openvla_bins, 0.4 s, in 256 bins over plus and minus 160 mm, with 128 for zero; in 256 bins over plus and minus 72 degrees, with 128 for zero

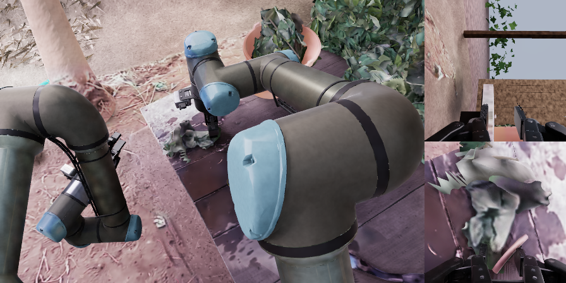R 0 -37 1008, 8 57 82, -16 -80 58, 38. L -282 -5 1028, 42 -76 49, -8 -57 -82, 36. Camera 833, -8 -56 -82

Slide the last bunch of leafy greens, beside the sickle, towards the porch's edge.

96 135 128 128 128 128 112 128 128 128 128 128 128 104
